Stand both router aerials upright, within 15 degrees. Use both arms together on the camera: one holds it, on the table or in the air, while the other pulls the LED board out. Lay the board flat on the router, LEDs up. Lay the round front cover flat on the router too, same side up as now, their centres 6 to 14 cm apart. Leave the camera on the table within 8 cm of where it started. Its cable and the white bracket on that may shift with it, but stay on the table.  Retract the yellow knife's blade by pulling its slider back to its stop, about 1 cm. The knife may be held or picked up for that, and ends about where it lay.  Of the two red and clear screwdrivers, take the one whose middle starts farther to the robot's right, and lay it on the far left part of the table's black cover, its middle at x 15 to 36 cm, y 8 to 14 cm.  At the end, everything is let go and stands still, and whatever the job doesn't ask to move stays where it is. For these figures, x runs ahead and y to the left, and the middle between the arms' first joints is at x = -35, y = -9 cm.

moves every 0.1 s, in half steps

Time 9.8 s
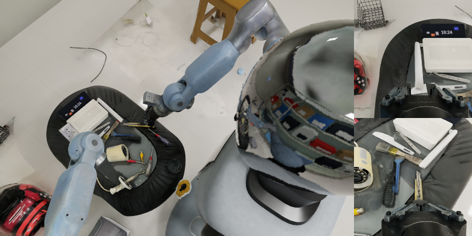C565 R459756363447585503505499600000e565645401 L404741337461585535568501574032e432657221

R526522499498500494500
R527522500498500494500
R517508500500500493500
R507494500500500493500
R514478495499504496531
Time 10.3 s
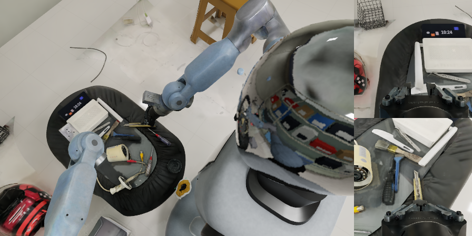C565 R460756363450587503506500600003e565644401 L404741337461585535568501574032e432657221

R517462490500508500531
R533466474501518504524 L505514497507500507500e500498490
R547480459500526507508 L510528490513500515500e508510477
R548496453498518504500 L516532484507500510500
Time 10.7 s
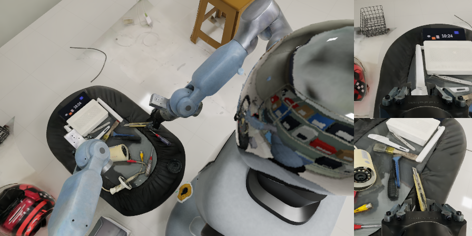C565 R467751359449585512520498598031e569645401 L404744336455580540567501574032e432658219

R547494456498520504500e520534490 L517530490509500509500
R552488460499528506500e520544486 L506524498513500515500
R546494457498520504500 L511530492507502510500
R540492459498520504500 L505518497509502509478
